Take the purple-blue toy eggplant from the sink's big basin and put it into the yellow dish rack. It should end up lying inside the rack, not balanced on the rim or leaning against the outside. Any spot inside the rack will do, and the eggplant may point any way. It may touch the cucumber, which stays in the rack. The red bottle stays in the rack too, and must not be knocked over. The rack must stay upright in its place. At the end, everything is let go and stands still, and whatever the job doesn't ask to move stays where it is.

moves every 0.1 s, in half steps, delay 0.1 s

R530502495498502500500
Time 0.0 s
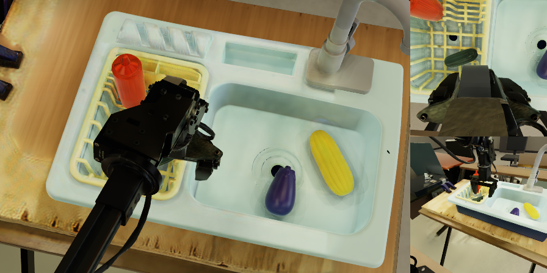C567 R493661304498600506402497519051

R558500490498506500500
R563502489498508500500
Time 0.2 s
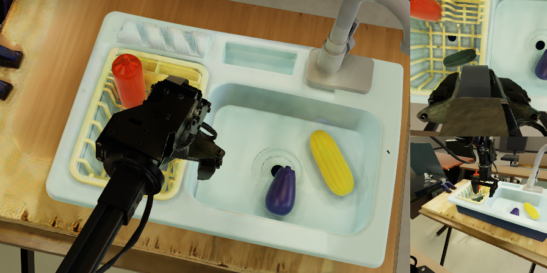C567 R495661304498600506402497519051

R567504486496508501500
R571504487496506501500
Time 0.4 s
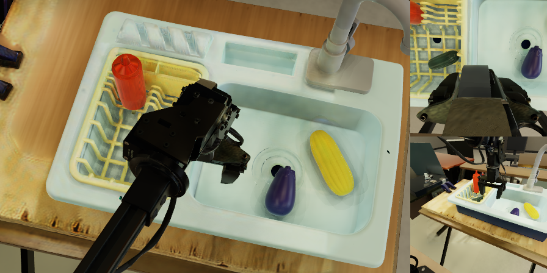C567 R500661304499600506402498522051

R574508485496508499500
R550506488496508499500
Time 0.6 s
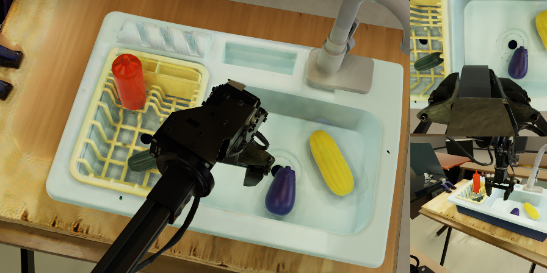C567 R508661303499600504403498524051

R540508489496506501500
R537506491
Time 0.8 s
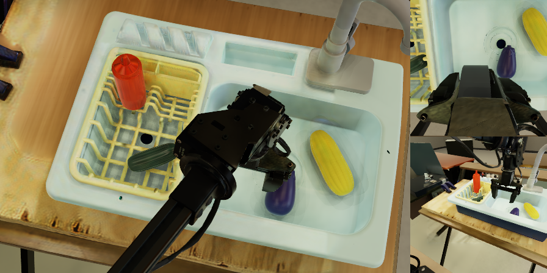C567 R512662302499600504404498526051

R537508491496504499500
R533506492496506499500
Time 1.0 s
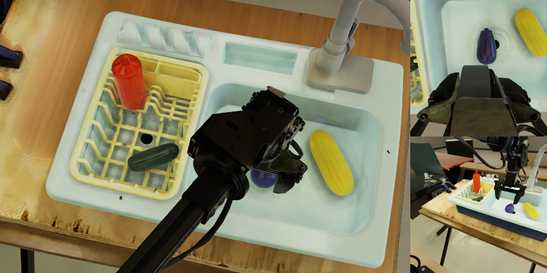C567 R515663301499600503404498527051

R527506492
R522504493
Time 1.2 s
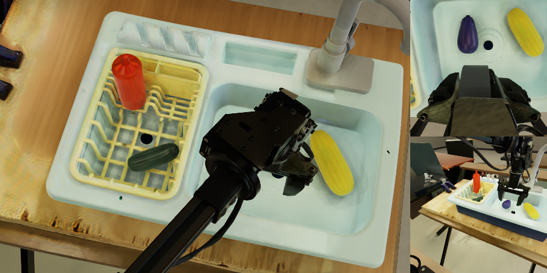C567 R518664301499600502404499529051

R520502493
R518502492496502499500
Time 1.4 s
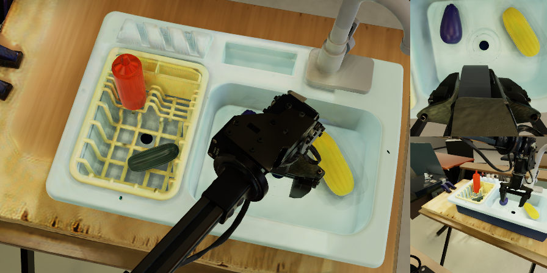C567 R520664301500600502404499529051

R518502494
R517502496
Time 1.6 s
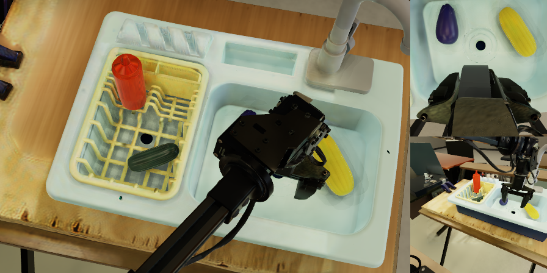C567 R521665300500600501405499530051

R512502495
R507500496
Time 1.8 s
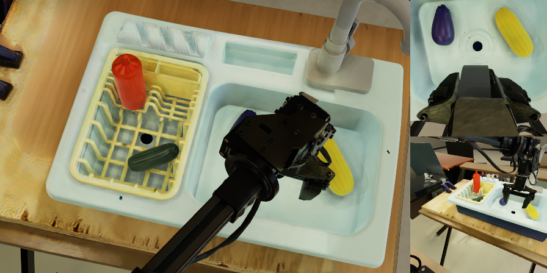C567 R522665300500600501405500531051

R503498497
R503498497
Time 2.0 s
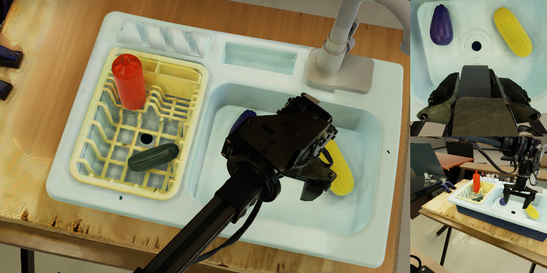C567 R522665300500600501405500531051

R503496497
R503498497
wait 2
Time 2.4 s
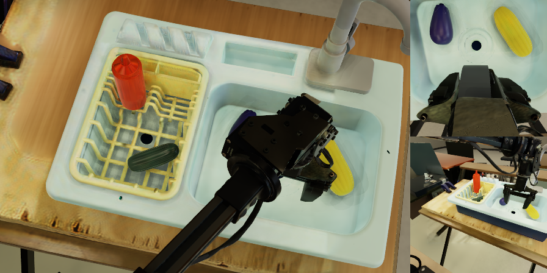C567 R523665300500600501405500530051

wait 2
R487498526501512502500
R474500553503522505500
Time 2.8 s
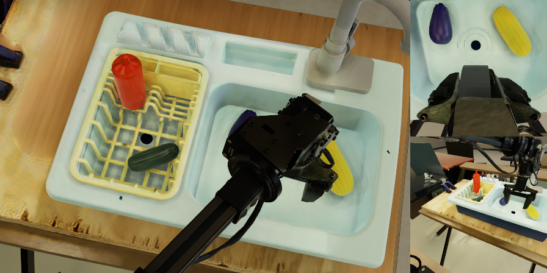C567 R523665300500600501405500532051

R473504549503516505500
R467508551502510507500
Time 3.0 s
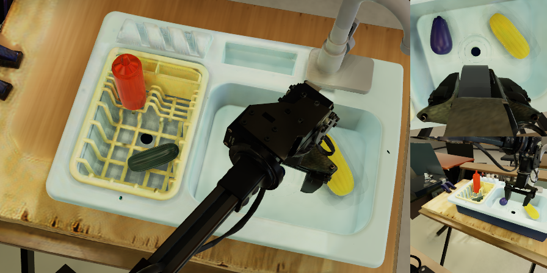C567 R522664304500600501408500539051

R467504551502516507500
R466504553502514507500
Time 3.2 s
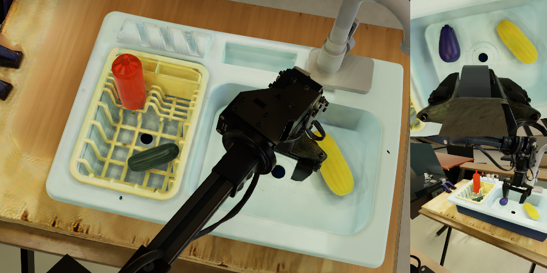C567 R521665307499600501409499542051

R466506545502510507500
R477506527503506505500
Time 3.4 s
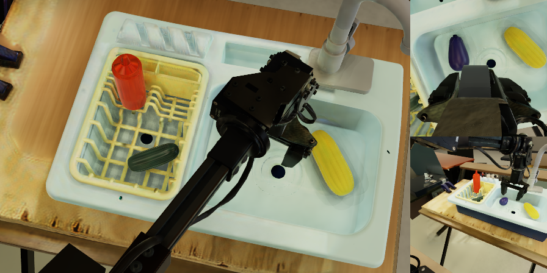C567 R518665312498600502412497548051

R480504522503506505500
R482502524502510507500
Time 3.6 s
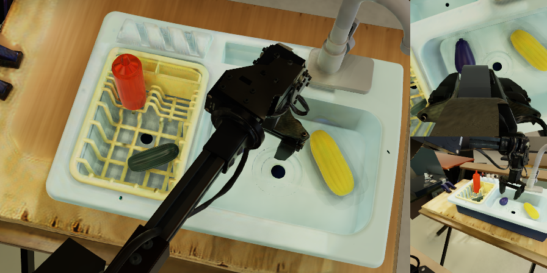C567 R517665314497600502413497550051

R479502526502510507500
R480504522503508505500
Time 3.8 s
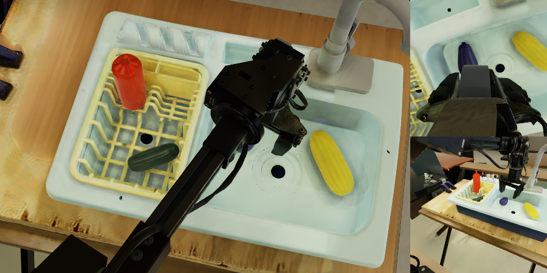C567 R516665316496600503415495553051

R481504520503508505500
R482502522503508505500
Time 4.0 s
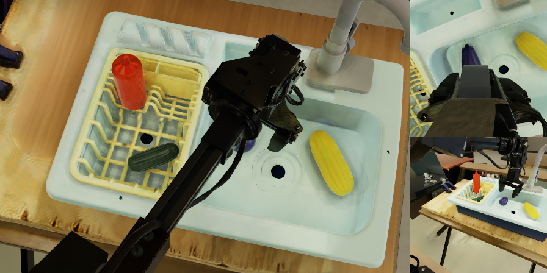C567 R515665318496600504417495555051

R482504522501508504500
R482504516501506504500
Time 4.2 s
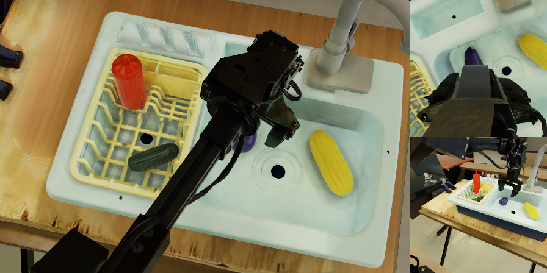C567 R515665319496600504418494558051

R483504510
R488500507
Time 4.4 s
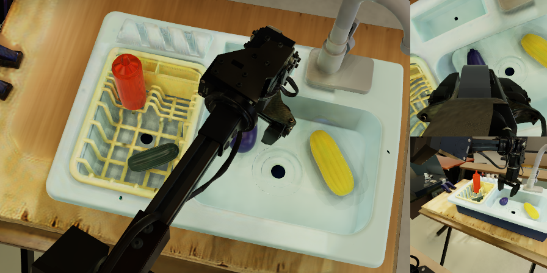C567 R514665320495600504419494559051

R490500508
R490500506
R490502506
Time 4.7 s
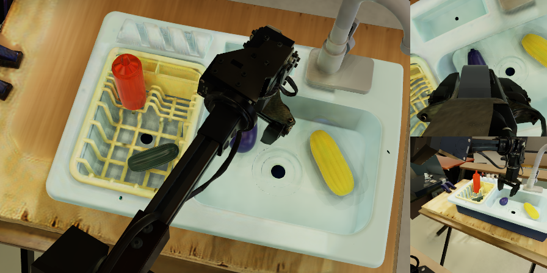C567 R514665320495600504419493559051

R493502504
R495500503
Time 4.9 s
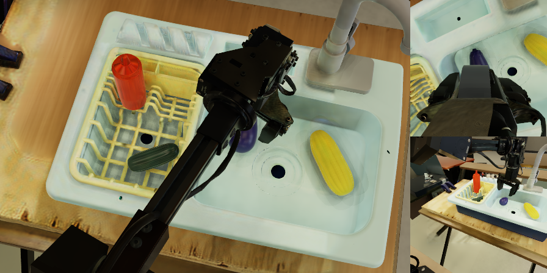C567 R513665321494600505420493559051

hold
hold
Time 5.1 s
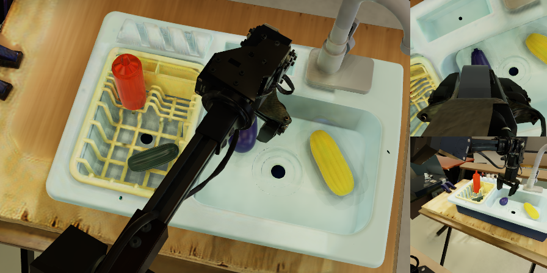C567 R513665321494600505420492559051

hold
R505520497500484502500
R514542493500470500500
R514534495500480500500
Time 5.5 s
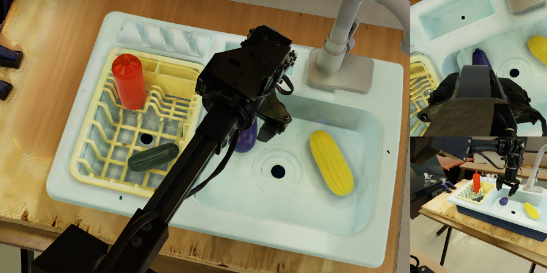C567 R513667321494600505416492553051

R508532494498490501500
R512534495500492500500
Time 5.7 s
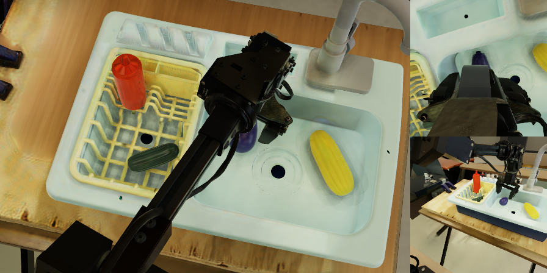C567 R513670321493600505412492547051

R510532494500494500500
R508528492
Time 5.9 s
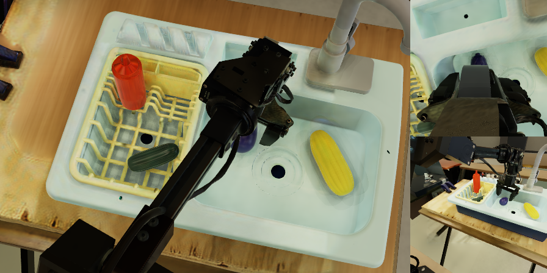C567 R513672321493600505411492545051

R508522494
R508520494
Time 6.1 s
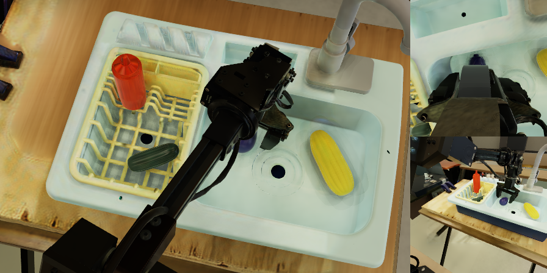C567 R514675321493600504411492544051

R507518496
R505516497
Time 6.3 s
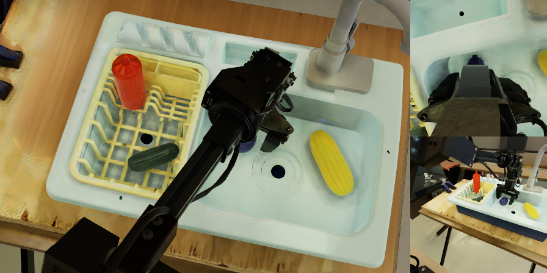C567 R514677321493600504411492544051

R503512497
R501514496
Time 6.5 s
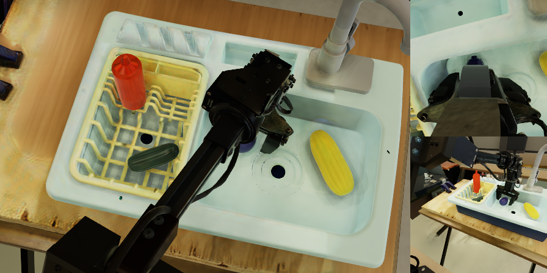C567 R514678321493600504411492545051

R502516499
R502514499
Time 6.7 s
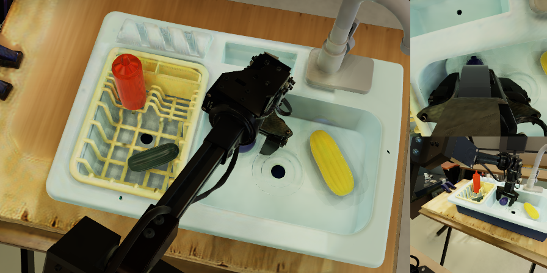C567 R514679321493600504411492545051

R503508497
R501504496
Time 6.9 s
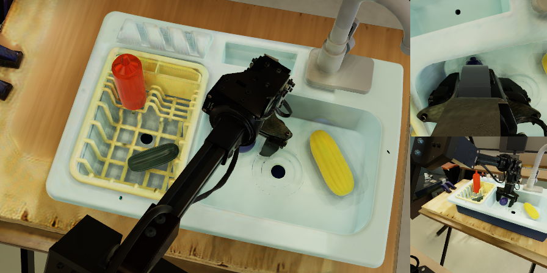C567 R514680321493600504411492545051

hold
hold
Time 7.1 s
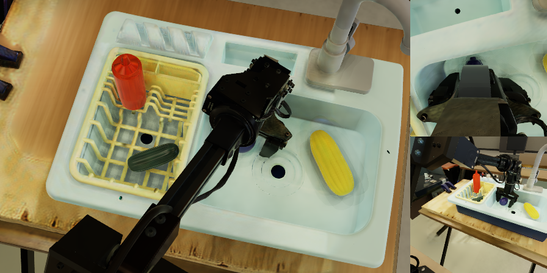C567 R514680321493600504411492545051

hold
R502502499500498500460
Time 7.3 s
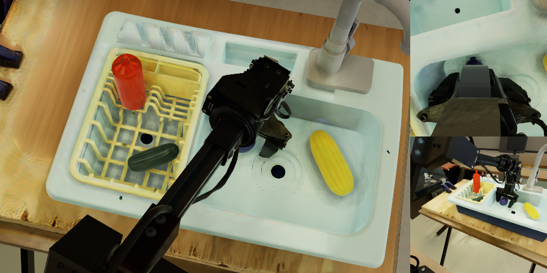C567 R514681321493600504411492545051

R502502499500498500460
R502500499500500500463
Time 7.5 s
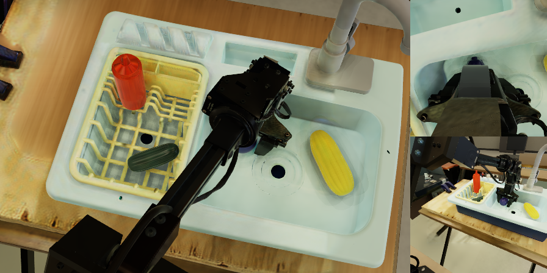C567 R514681321493600504411492544036

R502500499500500500467
R502500500500500500467
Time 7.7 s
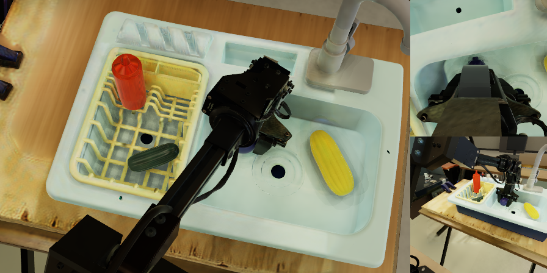C567 R514681321493600504410492544033

R502500500500500500467
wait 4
R497468497500506498490
R489434493503512495490
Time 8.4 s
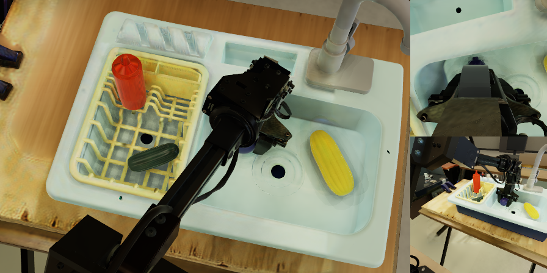C567 R514681321493600504410492544033

R466414486507524489490
R444396484513530483490
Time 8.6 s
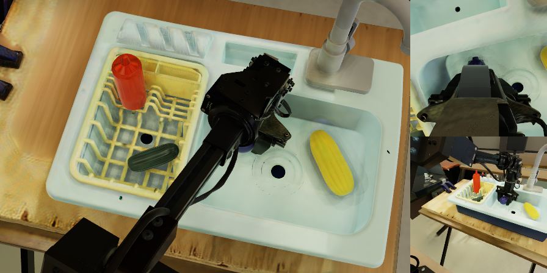C567 R513676320493600505414492550033

R430420485511524480490
R421442493513518483490
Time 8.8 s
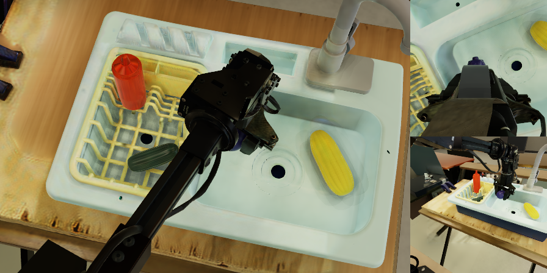C567 R508668317499600508421495561033

R423460493510516486490
R422474497508516485490
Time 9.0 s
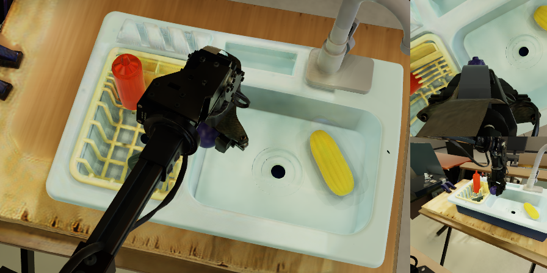C567 R503665317503599510425496566033

R419484503510516486490
R417492504509514488490
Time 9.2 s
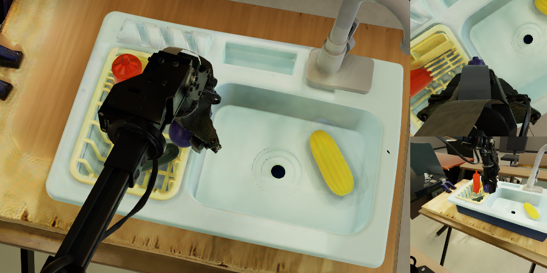C567 R495663316510599512432498573033

R430502507507514487490
R444510511507510489490
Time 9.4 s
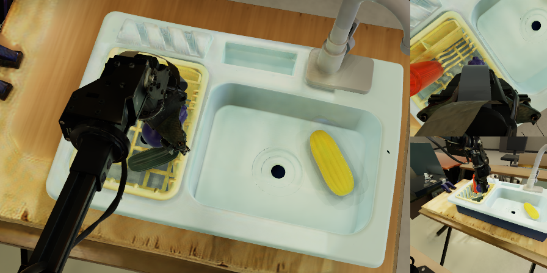C567 R488664317514598513437499578033

R454514509506508491490
R464514505504506493490
